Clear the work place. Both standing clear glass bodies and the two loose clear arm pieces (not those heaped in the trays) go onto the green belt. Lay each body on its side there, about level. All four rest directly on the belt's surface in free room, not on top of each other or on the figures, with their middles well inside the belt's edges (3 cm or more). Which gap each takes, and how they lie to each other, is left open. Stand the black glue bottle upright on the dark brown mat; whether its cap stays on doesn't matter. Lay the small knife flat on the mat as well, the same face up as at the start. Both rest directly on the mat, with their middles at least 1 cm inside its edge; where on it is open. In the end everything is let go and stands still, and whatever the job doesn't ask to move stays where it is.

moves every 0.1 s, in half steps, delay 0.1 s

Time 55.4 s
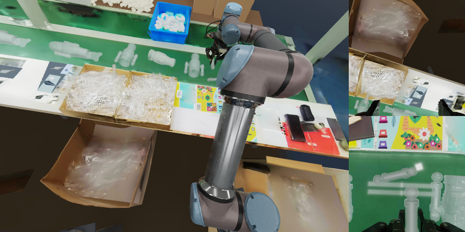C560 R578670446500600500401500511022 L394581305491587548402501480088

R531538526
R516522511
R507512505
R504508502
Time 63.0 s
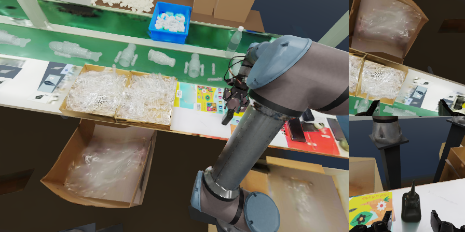C560 R588667356476571433406500534062 L394581305491587548402501480088

R490528471
R492526475
R493520481500500500460
R495516484500500500460
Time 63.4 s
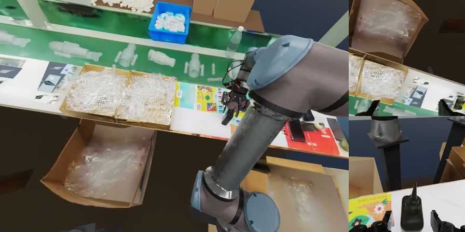C560 R587671353476571433406500534062 L394581305491587548402501480088

R497510490500500500460
R499506494
R498504497500500500460
R499502498500500500461
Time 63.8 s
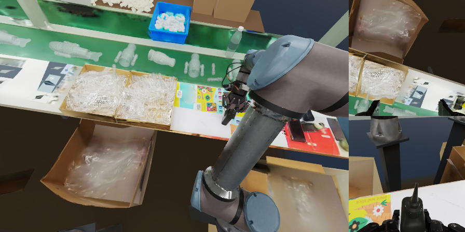C560 R587672351476570433406500534035 L394581305491587548402501480088

R500492500500500500468
R501480502500500500468
R507460512500506500468
R514440524500512500490
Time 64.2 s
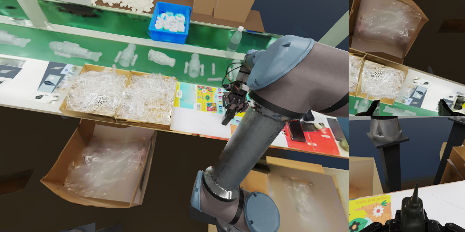C560 R587671351476570433406500534031 L394581305491587548402501480088

R521434536502522499490
R526434545502528499490
R521450536502524499490
R515466526500518500490
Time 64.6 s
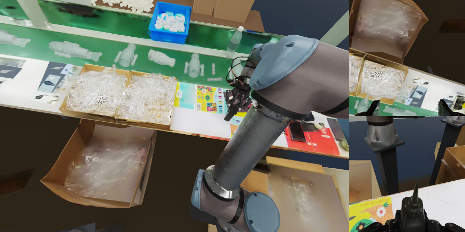C560 R589664355471571435409500541031 L394581305491587548402501480088

R509480516500510500490
R505490509
R503496505
hold
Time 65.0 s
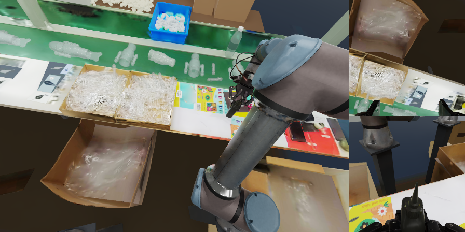C560 R590661357468571437411500546031 L394581305491587548402501480088

hold
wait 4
R512508525502518499490
R544524583502558499490
R583538642502598499490
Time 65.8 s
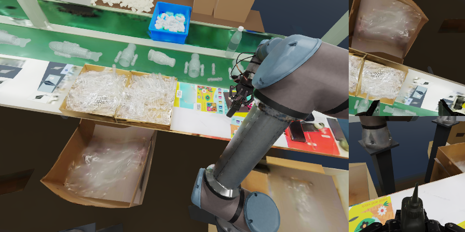C560 R591661358466571438412500548031 L394581305491587548402501480088

R599542657500606500490
R585532626498586501490
R561520585498558501490
R536512546498532501490
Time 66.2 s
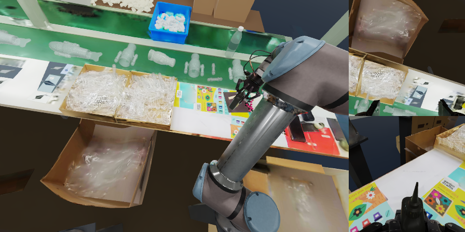C560 R600666374446571455437500577031 L394581305491587548402501480088

R518506522500516500490
R509502511500506500490
R503500505
hold
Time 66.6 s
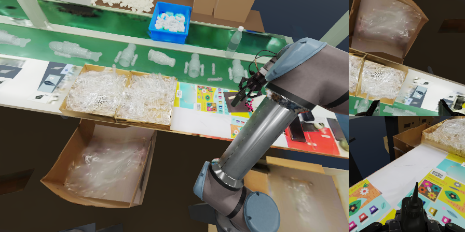C560 R603667378441571461445500583031 L394581305491587548402501480088

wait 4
R499510498
R499518498
R499524498
R499530498
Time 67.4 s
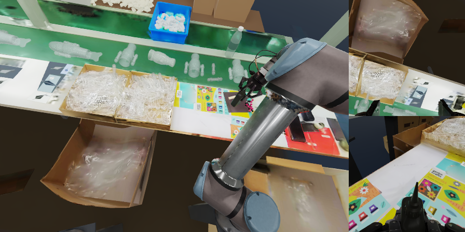C560 R604667379441571461445500583031 L394581305491587548402501480088

R500526500
R500520500
R500514500500500500526
R499510498500500500526
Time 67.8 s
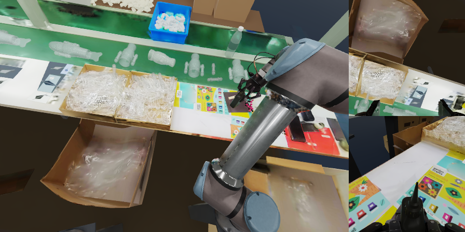C560 R604670379441571461444500583031 L394581305491587548402501480088

R499492498500502500526
R499476498500502500526
R499442498500502500526
R500410500500500500511
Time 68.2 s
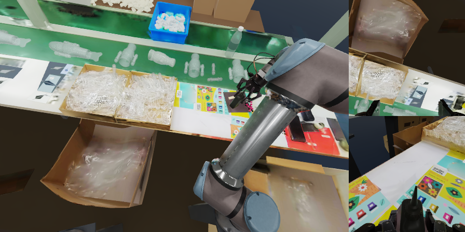C560 R603670378441571461444500583052 L394581305491587548402501480088

R501378502
R501354502
R509340507500500500530
R516334511500500500529
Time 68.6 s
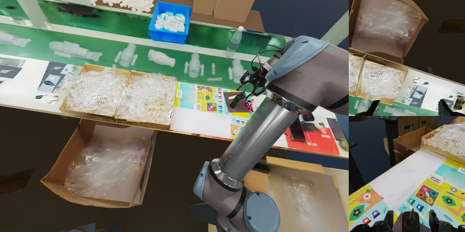C560 R604657379441571461445500583058 L394581305491587548402501480088

R533352520500500500529
R547372528500500500529
R540410525502502499520
R529446518500502500506
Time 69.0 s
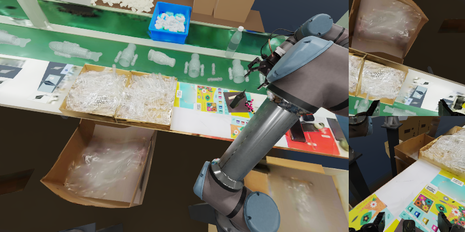C560 R607639381441571460444500583084 L394581305491587548402501480088

R518472510
R510486506
R505494501
R503498501
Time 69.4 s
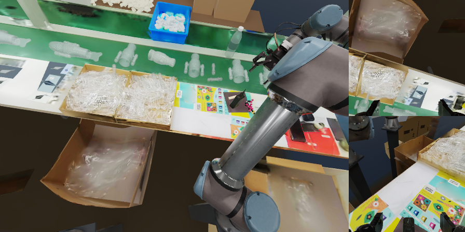C560 R609634382441571461445500583087 L394581305491587548402501480088

hold
hold
hold
hold
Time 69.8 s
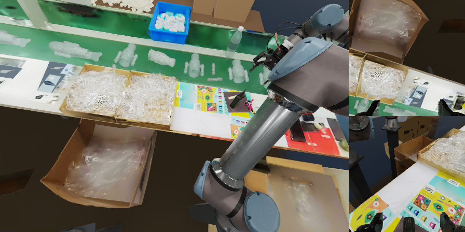C560 R610634382441571461445500584087 L394581305491587548402501480088

hold
hold
hold
hold
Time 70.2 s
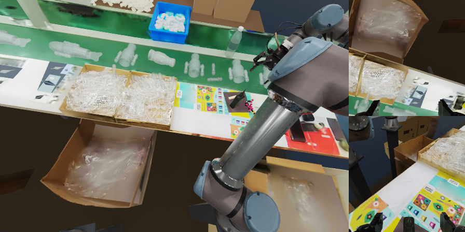C560 R610634383441571461445500584087 L394581305491587548402501480088

hold
hold
hold
hold
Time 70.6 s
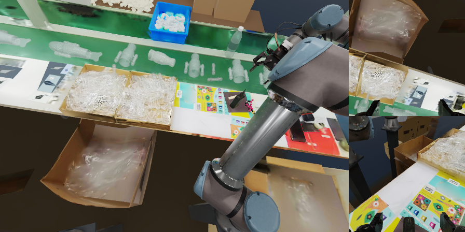C560 R610634382441571461445500584087 L394581305491587548402501480088

done
